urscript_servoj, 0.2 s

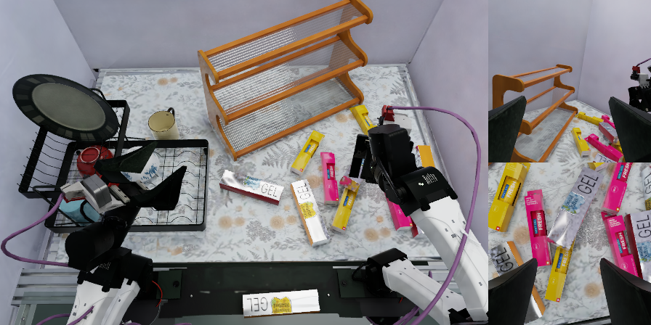R joints 20 50 54 -50 23 22, 236 -274 200, 74 -15 -65, -19 -98 1, 70. L joints -17 9 18 28 18 -23, 168 187 362, 64 -51 58, -69 -71 13, 91. Camera -183 23 941, 50 1 -86, -1 -100 -2
servoj([0.3529, 0.8651, 0.9480, -0.8696, 0.3991, 0.3780]) # right
rq_move(59) # right
servoj([-0.3029, 0.1493, 0.3154, 0.4855, 0.3174, -0.3942]) # left
rq_move(0) # left

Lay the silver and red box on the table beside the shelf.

servoj([0.3263, 0.9301, 0.9619, -0.8650, 0.3976, 0.4087]) # right
rq_move(60) # right
